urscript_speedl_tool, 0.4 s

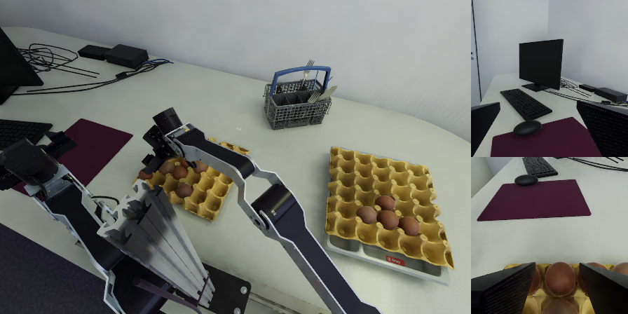R -265 542 431, -70 64 31, 41 1 91, 49. L -514 402 353, -76 2 65, 65 -2 76, 88. Camera 627, 0 79 62, 100 0 0

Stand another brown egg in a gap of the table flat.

speedl(in_tool([-0.027, 0.097, -0.066, -0.14, -0.02, 0.13]), a=5) # right
rq_move(111) # right
speedl(in_tool([0.000, 0.000, 0.000, 0.00, 0.00, 0.00]), a=5) # left
rq_move(0) # left
